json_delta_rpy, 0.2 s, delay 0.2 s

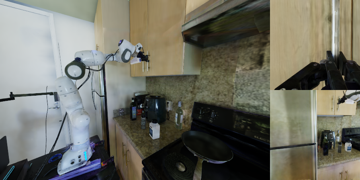R 655 -71 745, 94 1 -34, -1 100 0, 13. Camera -41 -739 563, 61 78 -14, 79 -61 -1

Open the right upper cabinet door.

{"arm": {"position": {"x": -19.5, "y": -0.4, "z": 0.0}, "rotation": {"roll": 0.0, "pitch": 0.0, "yaw": 1.8}, "grip": 0.00}}
